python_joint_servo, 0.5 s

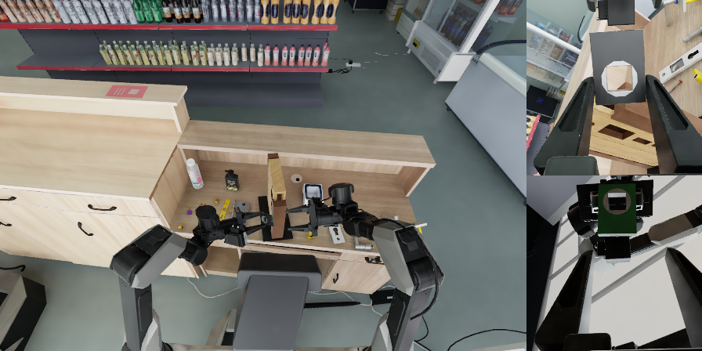R joints 19 106 -65 -10 71 89, 327 -72 351, -4 99 -15, -58 -14 -80, 51. L joints -31 110 -42 -66 -41 64, 333 19 338, 31 -95 -4, -55 -14 -82, 36. Camera -59 5 1013, 65 1 -76, 1 -100 0
right.servo_j([0.325, 1.842, -1.139, -0.171, 1.237, 1.550])
right.gripper.move(0.051)
left.servo_j([-0.538, 1.919, -0.737, -1.159, -0.716, 1.111])
left.gripper.move(0.036)

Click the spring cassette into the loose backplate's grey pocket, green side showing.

right.servo_j([0.361, 1.852, -1.098, -0.290, 1.212, 1.628])
right.gripper.move(0.050)
left.servo_j([-0.547, 1.901, -0.761, -1.127, -0.748, 1.139])
left.gripper.move(0.000)
